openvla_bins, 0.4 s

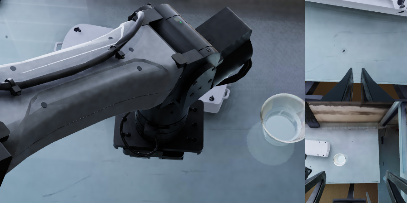R 281 -68 489, 1 -8 100, 100 7 0, 98. L 3 62 700, -6 44 90, 100 7 3, 16. Camera 719, 3 -41 -91

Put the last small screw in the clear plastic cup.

128 128 128 128 128 128 255 109 130 131 126 147 171 44
